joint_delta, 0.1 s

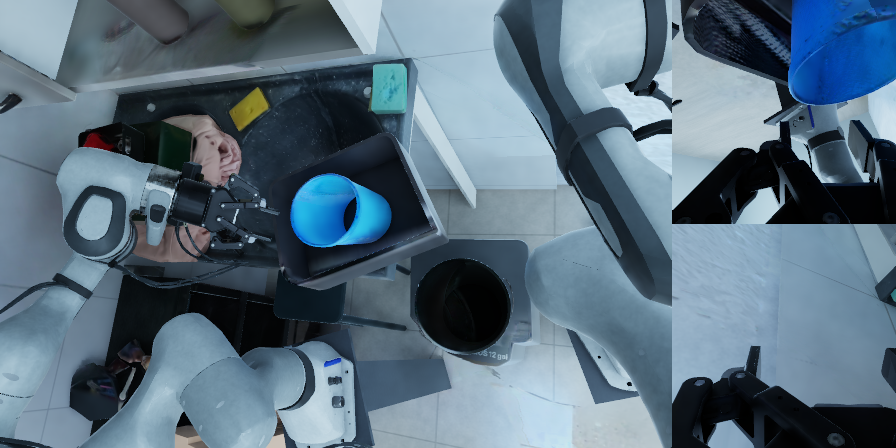R joints -3 -64 -8 -160 -2 125 -7, 349 -360 403, 49 2 -87, -2 100 1, 88. L joints -58 -67 67 -157 13 104 114, 254 204 261, -35 -64 -69, 72 -65 24, 46. Camera -75 -195 950, 36 34 -87, -20 -88 -43

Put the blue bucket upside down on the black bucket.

L492500507502503491527501
